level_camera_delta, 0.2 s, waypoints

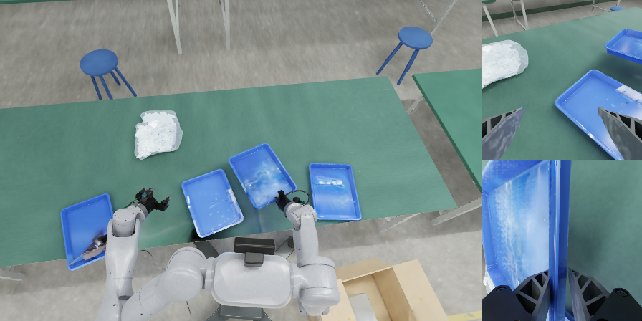R 204 1293 491, -33 73 60, 33 68 -65, 13. L -335 1171 467, 32 58 75, 92 -1 -39, 81. Camera 1406, 2 88 48, 100 -2 0

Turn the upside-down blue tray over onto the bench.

R500539496500500500487 L510512499491495498497
